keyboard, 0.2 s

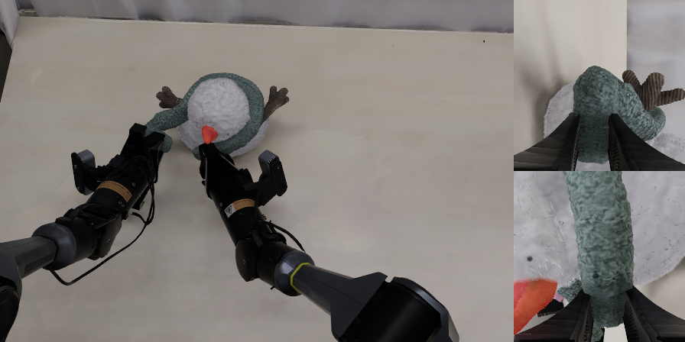R -78 821 329, -39 38 84, 21 92 -32, 19. L -172 820 346, 28 51 81, 17 -86 48, 19. Camera 925, 0 94 34, 100 0 0

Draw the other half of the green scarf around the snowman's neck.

R> a4 f1 w6 i1 e2 x19 L> a1 r1 x19
